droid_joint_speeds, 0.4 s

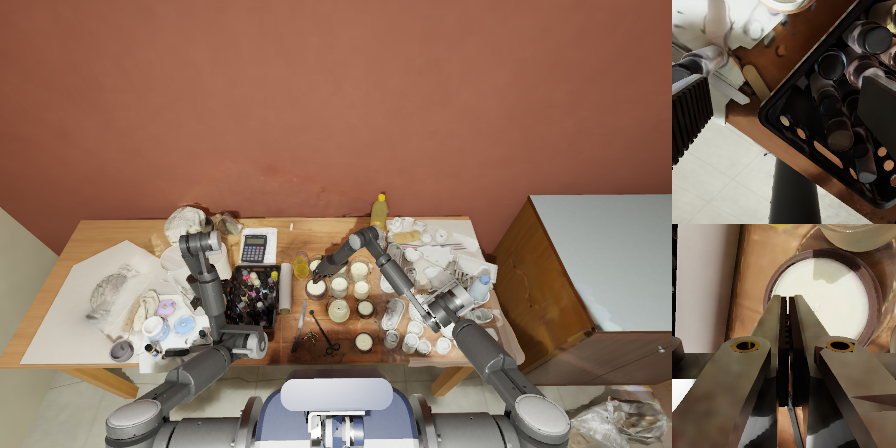R joints -33 100 54 -49 44 83 21, 579 70 103, 8 43 -90, 26 -88 -40, 1. L joints -130 -106 88 -103 23 146 -31, 450 410 172, -7 0 -100, 65 -76 -5, 74. Camera -68 1 1277, 62 -1 -79, -2 -100 0

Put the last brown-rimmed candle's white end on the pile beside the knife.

[-0.02, -0.02, -0.09, -0.17, 0.03, 0.06, 0.14, 1.00, 0.00, 0.00, 0.00, 0.00, 0.00, 0.00, 0.00, 0.02]
